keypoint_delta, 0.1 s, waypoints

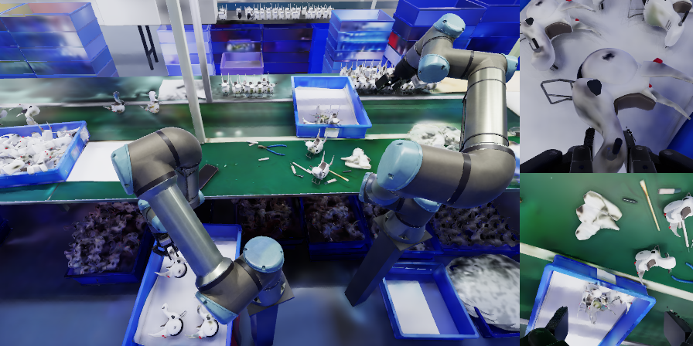R 492 502 966, -18 88 44, -93 -1 -36, 87. L -404 1125 589, 17 95 -27, -85 0 -52, 28. Camera 927, 0 71 71, 100 0 0

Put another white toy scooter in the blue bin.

R500500500504500502496500498 L488562463554486490504486466
